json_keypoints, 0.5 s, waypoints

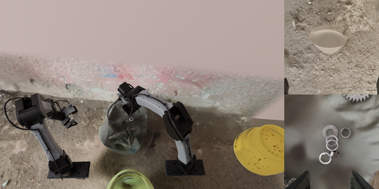R 314 -14 336, 16 14 -98, 68 -73 1, 44. L 349 397 151, 25 -39 -88, -80 -60 4, 97. Camera -149 -49 1232, 54 -3 -84, -2 -100 3
{"right": {"points": [294.6, -30.6, 453.2, 292.0, 9.7, 335.8, 335.5, -37.1, 336.1]}, "left": {"points": [318.7, 444.2, 256.8, 302.5, 362.3, 152.7, 395.9, 432.3, 148.6]}}

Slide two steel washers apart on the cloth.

{"right": {"points": [294.6, -32.0, 452.8, 292.2, 9.5, 335.8, 335.5, -37.9, 335.6]}, "left": {"points": [320.4, 442.5, 267.6, 307.3, 358.6, 164.3, 402.3, 428.8, 162.7]}}
